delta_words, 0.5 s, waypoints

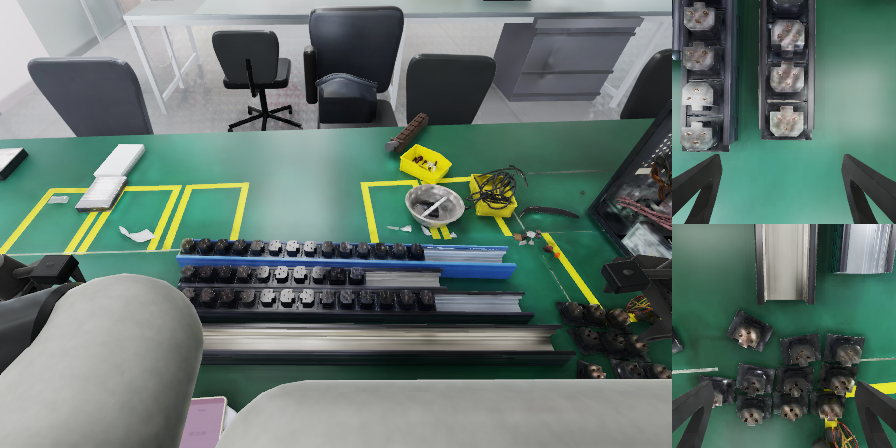R 492 505 283, -18 98 1, 0 -1 100, 89. L -452 518 293, 45 89 0, 1 0 -100, 76. Base. Camera 670, 0 72 70, 100 0 0

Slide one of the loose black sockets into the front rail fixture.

R right 13 down 11 away 7 ccw 3 tipleft 1 close 40 L right 12 down 18 away 2 cw 1 tipleft 1 open 1 B500500500
